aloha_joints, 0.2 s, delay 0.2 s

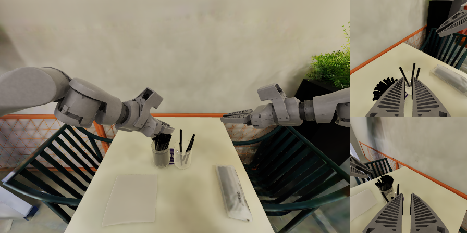R joints -68 -77 28 -124 72 -43 27, 531 -183 330, 57 65 -50, 75 -66 0, 19. L joints -13 78 54 -146 -111 49 32, 492 47 305, 57 -49 -66, -71 -70 -9, 18. Base. Camera 46 23 661, 83 0 -56, 1 -100 0
[-0.226, 1.360, 0.934, -2.550, -1.941, 0.863, 0.562, 0.15, -1.179, -1.350, 0.494, -2.160, 1.255, -0.751, 0.474, 0.16, 0.000, 0.000, 0.000]

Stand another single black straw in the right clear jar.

done
